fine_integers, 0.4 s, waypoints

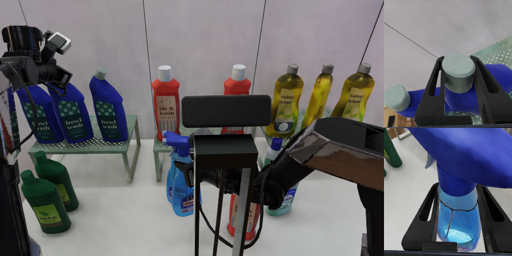R 298 39 247, 73 62 -28, 65 -76 0, 40. L 529 393 401, 93 3 -36, -17 -84 -52, 30. Camera -218 42 692, 83 -4 -56, -5 -100 0
29787,3855,24672,-20929,-7642,-15692,3959,52851,39293,40147,-22442,6392,-15319,2989

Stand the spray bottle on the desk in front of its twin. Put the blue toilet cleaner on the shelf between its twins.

29792,6310,21824,-20183,-7507,-15980,0,53433,38950,40896,-21639,6253,-16114,0
